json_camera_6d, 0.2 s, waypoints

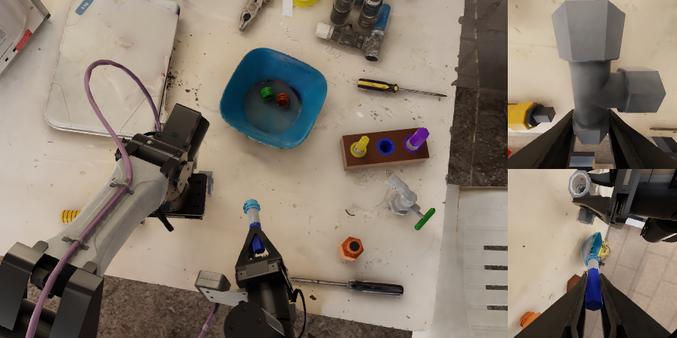R 5 103 863, -15 -79 59, -23 -56 -80, 16. L -122 61 953, 2 29 96, 100 5 -4, 40. Camera 990, 0 -24 -97
{"right": {"position": [0.005, 0.103, 0.863], "rotation": [-0.961, 0.256, 0.105, -0.235, -0.556, -0.797], "gripper": 0.016}, "left": {"position": [-0.122, 0.061, 0.953], "rotation": [0.057, -0.957, 0.286, 0.998, 0.048, -0.039], "gripper": 0.040}}

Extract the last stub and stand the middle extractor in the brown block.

{"right": {"position": [0.010, 0.097, 0.865], "rotation": [-0.986, 0.160, -0.050, -0.050, -0.566, -0.823], "gripper": 0.000}, "left": {"position": [-0.121, 0.058, 0.978], "rotation": [0.062, -0.966, 0.252, 0.998, 0.060, -0.017], "gripper": 0.000}}
